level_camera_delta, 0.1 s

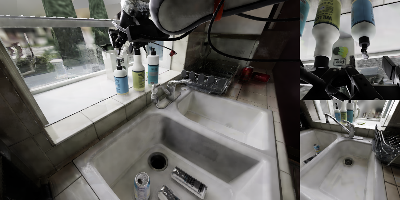R -104 86 522, -38 75 55, -82 0 -57, 49. Camera 400, 0 52 85, 100 0 0

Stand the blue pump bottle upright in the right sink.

R496508501500501501509
